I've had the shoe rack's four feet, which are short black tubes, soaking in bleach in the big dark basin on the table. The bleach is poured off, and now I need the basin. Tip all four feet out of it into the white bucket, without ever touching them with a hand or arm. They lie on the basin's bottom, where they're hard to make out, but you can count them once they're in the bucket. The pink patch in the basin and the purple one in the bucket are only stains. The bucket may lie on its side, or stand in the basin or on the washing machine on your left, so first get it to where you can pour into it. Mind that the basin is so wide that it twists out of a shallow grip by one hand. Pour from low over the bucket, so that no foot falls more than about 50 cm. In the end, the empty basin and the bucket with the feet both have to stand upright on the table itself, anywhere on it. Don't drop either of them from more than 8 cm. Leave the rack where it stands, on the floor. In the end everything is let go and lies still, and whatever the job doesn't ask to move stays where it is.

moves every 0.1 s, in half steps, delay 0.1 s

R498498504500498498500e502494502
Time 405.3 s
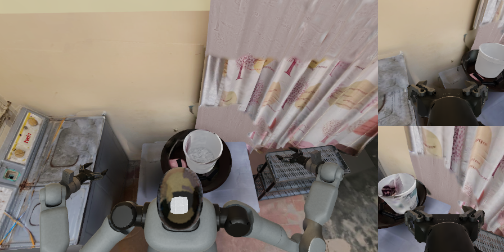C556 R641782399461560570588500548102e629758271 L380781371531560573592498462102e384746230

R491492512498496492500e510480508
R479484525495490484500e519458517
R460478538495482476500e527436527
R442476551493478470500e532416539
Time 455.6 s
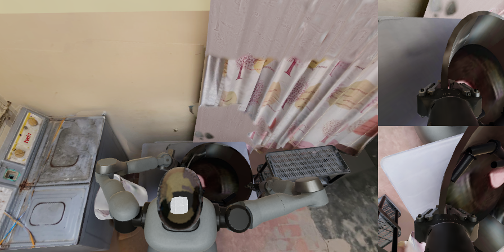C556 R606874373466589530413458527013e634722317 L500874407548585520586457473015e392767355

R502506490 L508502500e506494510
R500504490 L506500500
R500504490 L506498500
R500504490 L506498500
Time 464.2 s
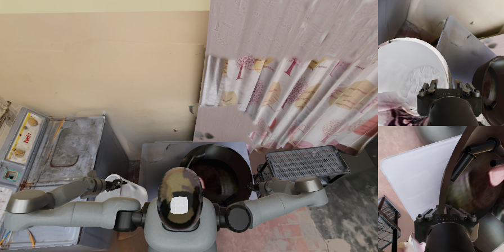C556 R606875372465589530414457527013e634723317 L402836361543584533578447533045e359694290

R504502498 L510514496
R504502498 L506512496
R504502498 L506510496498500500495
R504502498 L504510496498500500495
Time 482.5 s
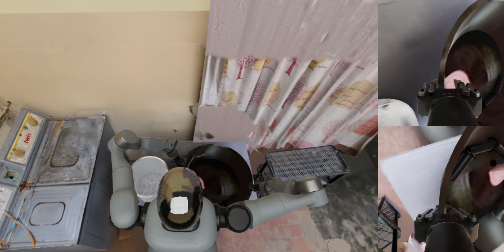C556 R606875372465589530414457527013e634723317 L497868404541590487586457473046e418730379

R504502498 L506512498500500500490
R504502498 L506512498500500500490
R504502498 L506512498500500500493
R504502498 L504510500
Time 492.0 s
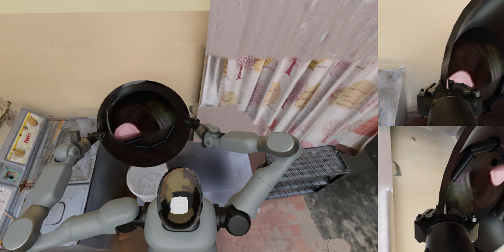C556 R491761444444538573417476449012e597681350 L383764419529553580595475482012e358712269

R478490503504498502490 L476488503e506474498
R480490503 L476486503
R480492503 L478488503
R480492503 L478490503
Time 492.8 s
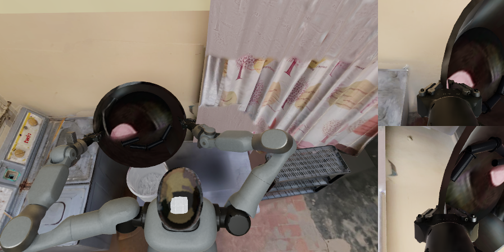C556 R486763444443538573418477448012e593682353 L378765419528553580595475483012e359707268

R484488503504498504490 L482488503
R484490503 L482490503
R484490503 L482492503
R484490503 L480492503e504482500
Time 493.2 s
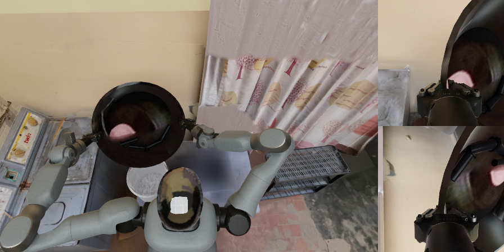C556 R484763444443537573418476448012e592682355 L376765419528552581595475483012e359706269

R484490503 L482492503e506480500
R484490503 L482490501
R484488505e502512508 L482490503
R488488505e506512506 L486490503504496500490
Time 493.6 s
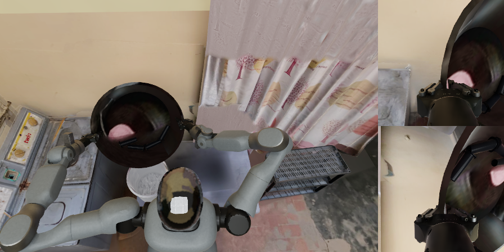C556 R482764444443537573418477448012e591683356 L374766418527552581596475484012e360704269

R492488502 L490490502
R494488502 L492488502
R494486502 L492486504
R494486502 L492486504
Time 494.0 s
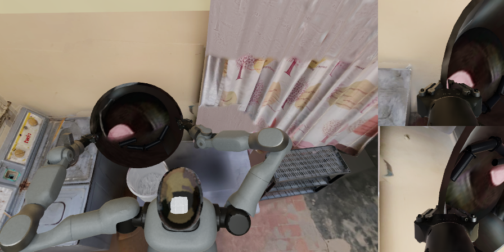C556 R482764444443537573418476448012e591684357 L374766418527552581596475484012e360704269

R494486502 L492486504
R494486502 L492486504
R494486502 L492486504
R496490500 L494490504
R498494500 L494492504
R498496500 L496494502
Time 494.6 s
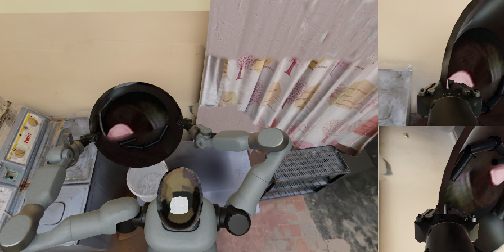C556 R481763444442536573418476448012e591684357 L373765418527551581596475484012e360704268

R498496500 L496494502
R498496500 L496494502
R498496500 L496494502
L496494502
L496496502
L496498502
hold
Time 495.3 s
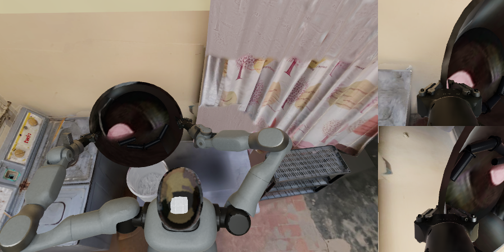C556 R481762445442536573418476447012e591684357 L373765418527551582596475484012e361704267

R499502486506498502490 L498500490508500502490
R501502476514498503490 L497502478514500503490
R504516464512500501490 L500512468512500503490
R505520474506500500490 L501514476506500504490
R501518476506500500490e521538511 L499514478506500504490
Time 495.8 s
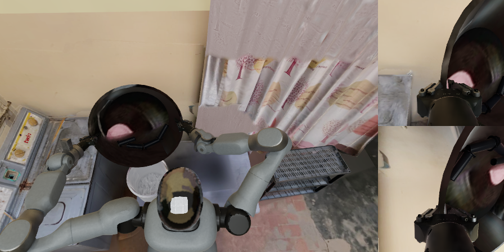C556 R481761440441527576419480445012e592686357 L373764415526544586596479482012e363702263

R501516474510500502490e525550515 L497514476512500503490
R500522468510500504490 L498520468512500501490
R501520474508502502490 L499518474508500502490
R503518474508502502490e515542511 L501514474508500502490
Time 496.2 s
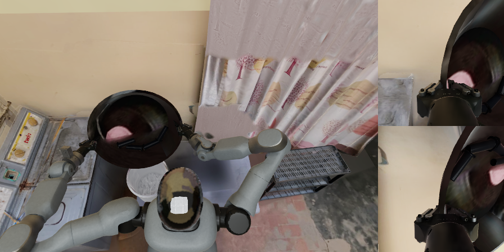C556 R481762436441519578420484443012e594692360 L372766410525536590597483481012e365701259

R505514470510500502490e527554511 L503510472510500504490
R507516470508500504490 L505512470508500502490
R507510472508500504490 L505508472510500502490
R509508472508500502490e520542503 L507504472510500502490
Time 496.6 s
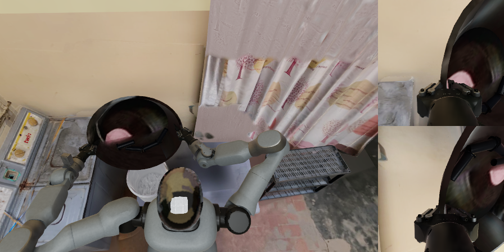C556 R481762430440510579420487441012e597699361 L373766405524528593597486479012e367700256

R507510478506502500490e530552499 L505504478506500502490
R509508478504502502490 L507502478506500502490
R509500476508502504490 L507498474510500502490
R509502480506500502490e524542495 L507500478508500502490
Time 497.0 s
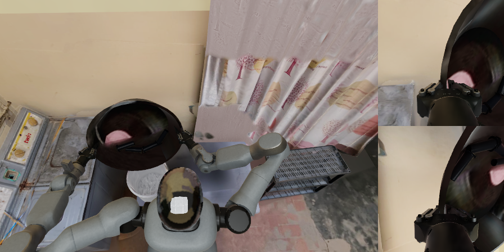C556 R482761426440504580420490440013e600706361 L374764401523522595597490478012e369700253

R509508478504500500490e532556492 L507504478506500500490
R511504475508502502490 L509498476508500502490
R507506478506502502490 L505500478506500502490
R507506478504502502490e524550491 L505502478506500500490
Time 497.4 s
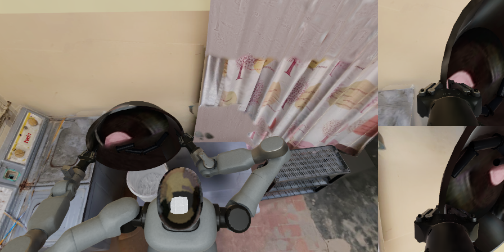C556 R483760421440498580420493440013e604714360 L375764397523517596597492478012e371700249

R509502476508502502490e531564484 L507498476510500502490
R509504480 L507500480506500502490e509518478
R509504480504500502490 L507500478506500500490e511524473
R509498476508500504490e521546485 L507496476510500500490
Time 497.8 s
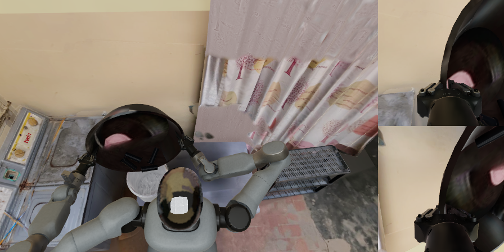C556 R484759417440493580420495440013e607721359 L375763393523511597597495477012e372701247

R509506480506502502490e521550485 L507502478506500500490
R509508480504502502490 L507502480506500500490
R509502478508502502490 L507498478508500502490e516538465
R509506480 L507502478506500502490e518548459
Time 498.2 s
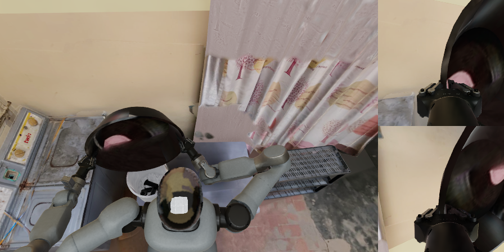C556 R485757412440486579421499439013e610728357 L376761388523504597597499477012e374704242

R509506482504502500490 L507502480506500500490
R509504482506502500490 L507500482508500500490
R509510484504502500490 L507502482e517540471
R509510486504502500490 L505502484504500500490e520550465
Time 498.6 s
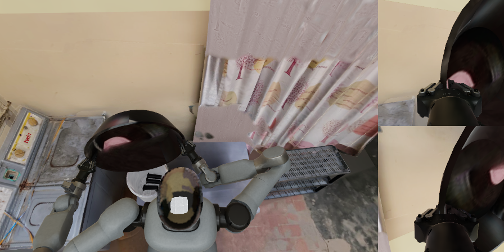C556 R485756408440481578421501439012e610730357 L377760384523500597597501477012e377711236

R507508488504502500490 L505500488506500500490
R508510490502502500490 L505504488
R508510490502502500490 L505504488504500498490e519538477
R508508490 L506502490e521550473
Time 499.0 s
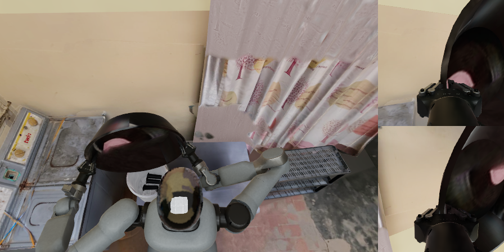C556 R486756406440478577421502439012e610733356 L378760382523496597597502477012e381717231

R508508492502502500490 L504502492504500500490
R508508492 L506500492
R506512494 L504504494e515530485
R506510494502502500490 L504502492502500500490e519540483
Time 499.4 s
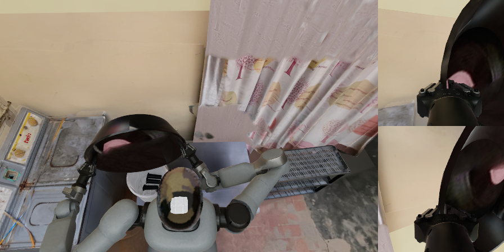C556 R486756404441476577420503439012e610734356 L378760380523494597597503477012e384724228

R506508494 L504502492504500498490
R506510494502500500490e496500502 L504504492504500498490
R508510492e496498502 L506502492
R506510494502502498490 L504502492502500500490e521534485
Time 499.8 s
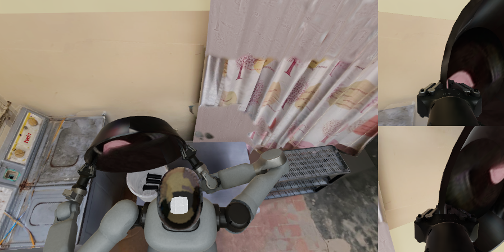C556 R487755402440473576421504439012e610735356 L378760378523492597597504477012e387729225

R506508494 L504500492504500500490e525542485
R506510492502502498490 L504500492
R506512496 L504502494
R506512500 L504502498e510516496
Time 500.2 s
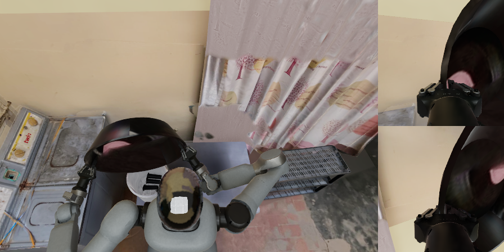C556 R487755400441471575421505439012e610735356 L379759377523490597597505477012e390734224

R506510502 L504502500e508516498
R506510502
R504510502
R504510502
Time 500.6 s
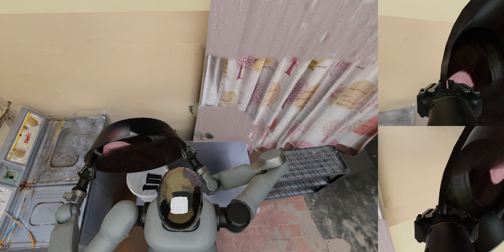C556 R487755400441471575421505439012e610735356 L379760377523490597597505477012e391735223

R504510502
R504510502
R504510502
R511512514494502498490 L509504512496500498490
R517512523488502497490 L515504519490500496490
R521508527488502497490 L521500525488500497490
R523506527488502497490 L521498525488500497490
R521508527488502495490 L521502525488500497490
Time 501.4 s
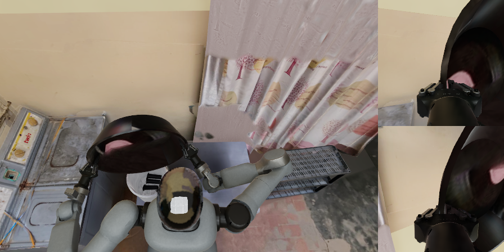C556 R490757405440478577421501439012e613730354 L381761381523497597597502477012e389733224

R515506517492502496490 L515500515492502496490
R517506517492502496490 L515500515492502496490
R521512521488502497490e527492469 L519504521488500497490
R525508525488502497490e532496462 L523500525488500497490
